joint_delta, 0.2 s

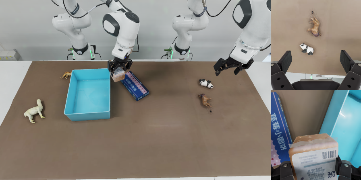R joints 14 0 28 -121 -17 115 29, 414 -94 164, 13 -24 -96, 38 -88 27, 62. L joints -2 1 0 -98 3 94 -1, 541 439 302, -9 5 -99, 3 -100 -5, 88. Camera 1044 -27 873, -59 4 -81, 3 100 3

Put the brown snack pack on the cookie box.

R524544521552488470515460
